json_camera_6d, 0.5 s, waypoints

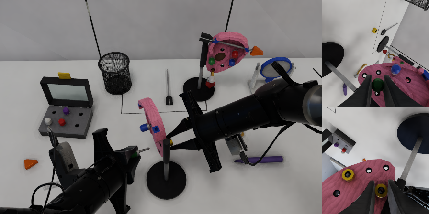R 24 72 571, -78 36 52, 36 93 -11, 16. L -60 97 551, 41 -30 86, -22 -95 -23, 15. Camera 623, -1 -62 -78
{"right": {"position": [0.024, 0.072, 0.571], "rotation": [0.519, -0.103, 0.849, 0.359, 0.927, -0.107], "gripper": 0.016}, "left": {"position": [-0.060, 0.097, 0.551], "rotation": [-0.887, 0.095, 0.451, -0.219, -0.948, -0.231], "gripper": 0.015}}

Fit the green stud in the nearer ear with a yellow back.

{"right": {"position": [0.023, 0.071, 0.571], "rotation": [0.516, -0.106, 0.850, 0.357, 0.929, -0.101], "gripper": 0.000}, "left": {"position": [-0.042, 0.094, 0.551], "rotation": [-0.861, 0.129, 0.492, -0.270, -0.936, -0.227], "gripper": 0.000}}
